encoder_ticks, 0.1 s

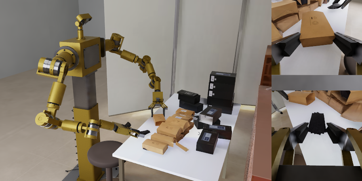R joints -102 54 112 -91 92 62 -68, 530 -293 16, 50 72 -48, 81 -59 -3, 46. L joints 23 65 23 -57 -17 -18 -59, 574 -7 22, 26 -83 -50, -96 -28 -3, 76. Camera 1022 -1741 879, -32 88 -34, 94 34 0
889,2662,3321,1010,3092,2759,1272,46,2309,2792,2311,1405,1859,1840,1382,76

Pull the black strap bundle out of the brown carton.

889,2663,3321,1011,3092,2758,1271,39,2310,2792,2310,1405,1859,1840,1382,69
